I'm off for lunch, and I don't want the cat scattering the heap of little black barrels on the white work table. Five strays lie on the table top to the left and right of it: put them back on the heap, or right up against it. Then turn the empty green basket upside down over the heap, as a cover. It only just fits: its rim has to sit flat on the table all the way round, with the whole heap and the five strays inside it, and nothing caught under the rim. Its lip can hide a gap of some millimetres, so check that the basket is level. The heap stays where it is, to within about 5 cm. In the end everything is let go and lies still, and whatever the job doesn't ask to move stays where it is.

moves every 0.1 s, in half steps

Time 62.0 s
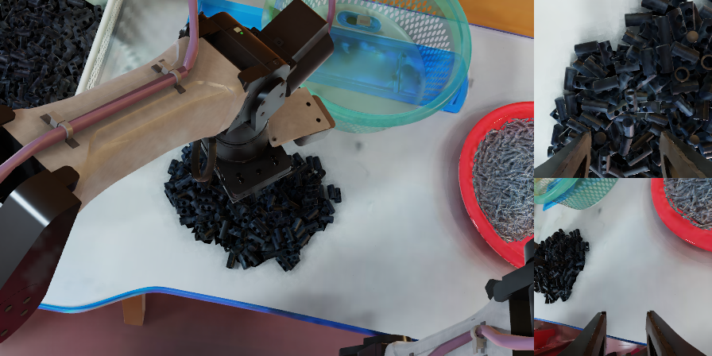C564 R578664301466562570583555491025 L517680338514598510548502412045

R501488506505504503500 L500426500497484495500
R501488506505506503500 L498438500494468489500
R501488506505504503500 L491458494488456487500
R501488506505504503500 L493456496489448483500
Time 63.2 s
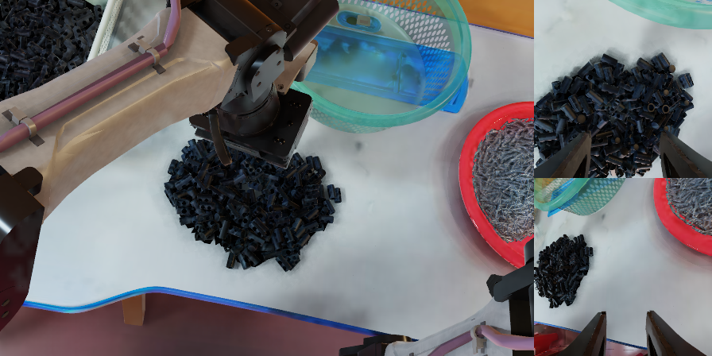C564 R578663302466560572582556491025 L521669340528595512589478461045

L501446525495440474500
L501446525497440477500
L500444527497440475500
L500446527497440475500
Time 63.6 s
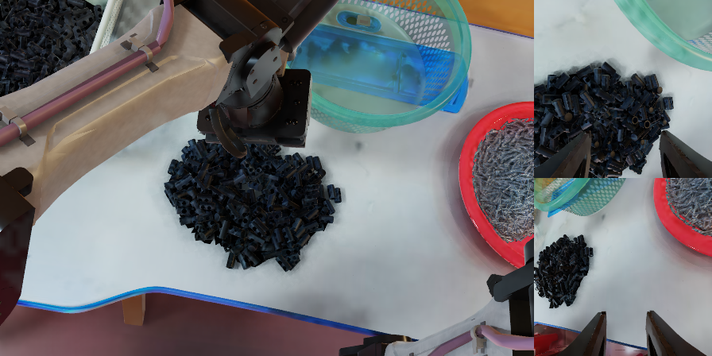C564 R578663302466560572582556491025 L523666342533593516594469488045

L500446529497440475500
L500444531497440475500
L500446531497440475500
L500444531499438477500
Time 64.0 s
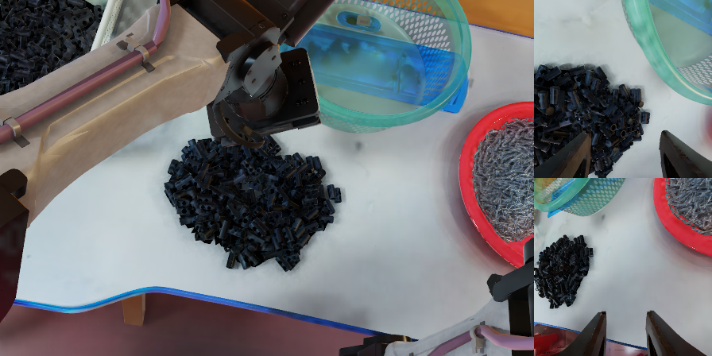C564 R578663302467560572582556491025 L525664344537591520591460515045

L500444531499438477500
L499444533499438477500
L501440535501438476500
L501438535503438476500
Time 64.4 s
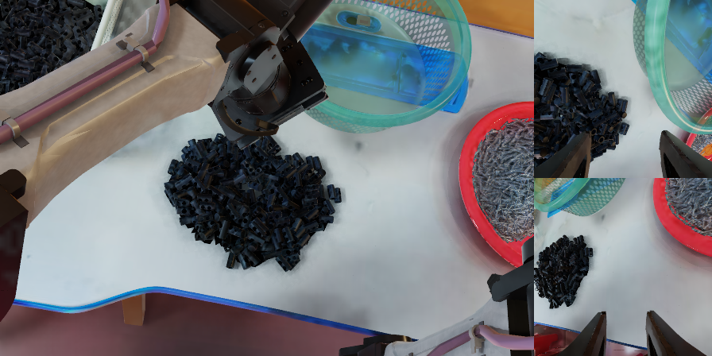C564 R578663302467560572582556491025 L526663347537589525579456542045

L502438537503438476500
L504438538503438476500
L509452537506454481500
L511470533509470488500
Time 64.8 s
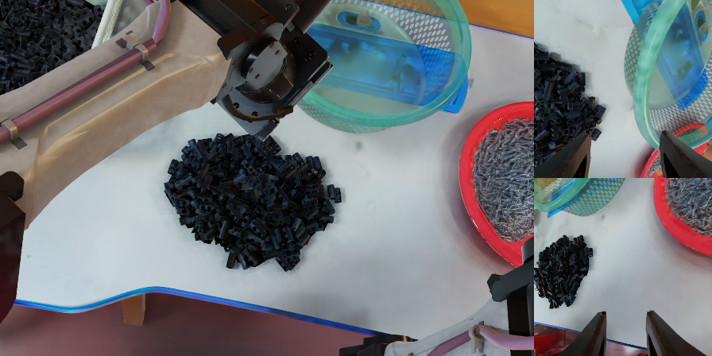C564 R578663302467560572582556491025 L527660351537587533562451561045

L510490529509484494500
L507504524509490498500
L506512522508494500500
L504514519506496501500
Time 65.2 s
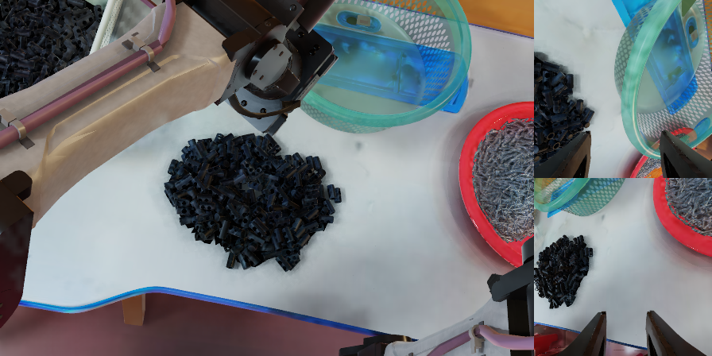C564 R578663302467560572582556491025 L528660352538586535558449563045

L504512519508496502500
L504512519506496501500
L504510519508496502500
L503502517508498502500
